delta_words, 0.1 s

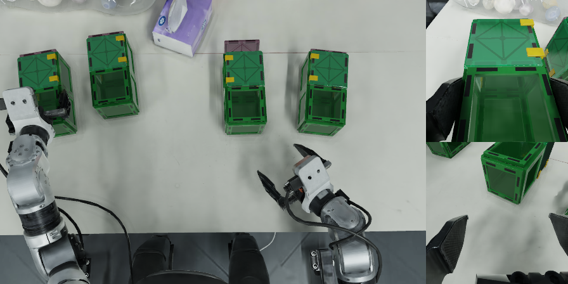R 130 780 151, -55 44 71, 81 5 59, 85. L -337 772 279, -15 49 86, 99 0 17, 82. Camera 860, 0 97 24, 100 0 0

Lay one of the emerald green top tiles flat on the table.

R right 0 L up 3 away 1 tipaway 1 close 16
